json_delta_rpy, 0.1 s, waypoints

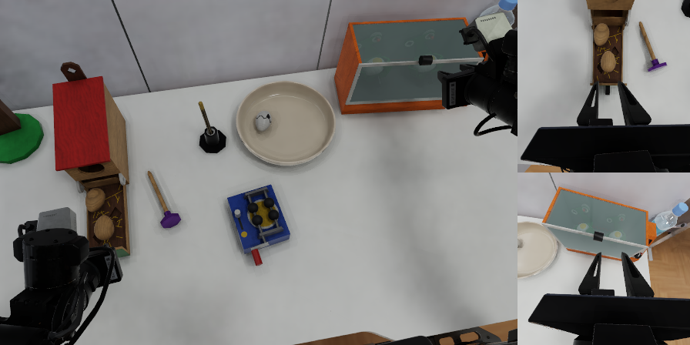R 451 -356 191, 83 -8 -55, 2 -98 18, 36. L 282 287 78, 64 5 -76, 6 -100 -1, 34. Camera 82 49 673, 44 -8 -89, -18 -98 0

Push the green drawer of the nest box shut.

{"right": {"position": {"x": -8.9, "y": -49.2, "z": -40.0}, "rotation": {"roll": -11.0, "pitch": 0.4, "yaw": 5.9}}, "left": {"position": {"x": -31.3, "y": -4.5, "z": -20.0}, "rotation": {"roll": -0.2, "pitch": -1.8, "yaw": -0.7}, "grip": 0.22}}
